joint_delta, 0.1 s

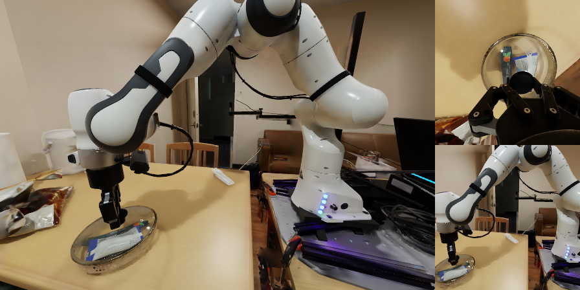R joints 17 37 2 -103 -2 139 -18, 614 209 84, -2 -1 -100, -62 78 1, 56. Camera 274 512 388, 15 -96 -23, -99 -16 1

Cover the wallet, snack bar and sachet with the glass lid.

R501521500508499528500479
